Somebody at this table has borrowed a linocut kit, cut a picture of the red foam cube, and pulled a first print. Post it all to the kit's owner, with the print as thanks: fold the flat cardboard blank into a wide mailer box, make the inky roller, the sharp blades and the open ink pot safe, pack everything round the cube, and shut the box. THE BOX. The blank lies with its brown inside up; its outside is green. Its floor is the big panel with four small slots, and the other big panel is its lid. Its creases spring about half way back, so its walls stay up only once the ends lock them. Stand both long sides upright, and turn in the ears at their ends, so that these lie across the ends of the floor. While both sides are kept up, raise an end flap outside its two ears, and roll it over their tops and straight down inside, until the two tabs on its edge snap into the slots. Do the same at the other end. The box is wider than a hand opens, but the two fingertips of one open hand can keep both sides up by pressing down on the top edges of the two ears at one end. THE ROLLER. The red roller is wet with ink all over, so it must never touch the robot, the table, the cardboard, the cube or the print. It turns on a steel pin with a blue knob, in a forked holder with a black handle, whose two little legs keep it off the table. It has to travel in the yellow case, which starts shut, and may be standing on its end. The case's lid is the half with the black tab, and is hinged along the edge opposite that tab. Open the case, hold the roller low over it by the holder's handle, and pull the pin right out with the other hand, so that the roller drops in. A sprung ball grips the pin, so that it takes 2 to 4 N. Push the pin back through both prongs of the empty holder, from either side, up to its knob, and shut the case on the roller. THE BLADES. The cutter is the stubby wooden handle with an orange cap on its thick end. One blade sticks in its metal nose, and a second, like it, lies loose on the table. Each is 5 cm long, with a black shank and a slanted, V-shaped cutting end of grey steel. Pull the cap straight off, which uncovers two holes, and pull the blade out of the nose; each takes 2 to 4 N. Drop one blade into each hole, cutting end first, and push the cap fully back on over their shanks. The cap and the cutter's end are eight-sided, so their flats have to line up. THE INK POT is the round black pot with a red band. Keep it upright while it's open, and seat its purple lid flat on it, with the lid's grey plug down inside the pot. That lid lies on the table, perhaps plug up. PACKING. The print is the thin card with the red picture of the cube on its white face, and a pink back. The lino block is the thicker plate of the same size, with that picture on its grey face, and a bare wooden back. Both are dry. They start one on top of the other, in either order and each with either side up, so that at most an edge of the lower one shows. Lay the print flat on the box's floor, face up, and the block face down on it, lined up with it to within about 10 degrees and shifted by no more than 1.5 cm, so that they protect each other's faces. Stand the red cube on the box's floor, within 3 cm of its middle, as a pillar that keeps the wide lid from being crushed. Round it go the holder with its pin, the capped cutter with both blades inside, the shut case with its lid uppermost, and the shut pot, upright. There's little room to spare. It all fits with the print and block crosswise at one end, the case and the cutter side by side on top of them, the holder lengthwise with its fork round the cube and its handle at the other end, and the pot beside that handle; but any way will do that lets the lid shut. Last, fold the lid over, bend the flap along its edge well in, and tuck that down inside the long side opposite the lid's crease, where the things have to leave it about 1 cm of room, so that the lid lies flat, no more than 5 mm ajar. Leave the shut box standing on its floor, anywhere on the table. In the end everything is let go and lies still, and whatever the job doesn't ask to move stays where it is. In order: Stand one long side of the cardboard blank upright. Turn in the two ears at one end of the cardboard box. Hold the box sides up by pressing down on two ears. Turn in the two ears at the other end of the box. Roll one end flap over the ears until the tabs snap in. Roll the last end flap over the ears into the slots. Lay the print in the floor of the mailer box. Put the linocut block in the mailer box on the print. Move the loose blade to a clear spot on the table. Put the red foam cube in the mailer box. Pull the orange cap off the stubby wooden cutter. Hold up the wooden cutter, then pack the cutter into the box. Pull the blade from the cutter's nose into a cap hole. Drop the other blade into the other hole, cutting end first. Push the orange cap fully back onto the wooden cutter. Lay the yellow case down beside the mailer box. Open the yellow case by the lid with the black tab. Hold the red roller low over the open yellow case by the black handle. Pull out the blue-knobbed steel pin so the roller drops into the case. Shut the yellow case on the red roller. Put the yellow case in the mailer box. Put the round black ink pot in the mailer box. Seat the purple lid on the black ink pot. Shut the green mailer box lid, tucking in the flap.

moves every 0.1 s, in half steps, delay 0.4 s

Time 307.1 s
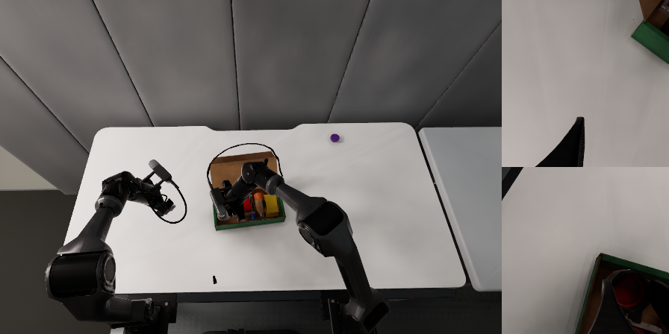C561 R477740339454586479459500591038 L433724342522595524574500432077

R507522507
R506520509
R506524509501502501490
R507524507
R507524507
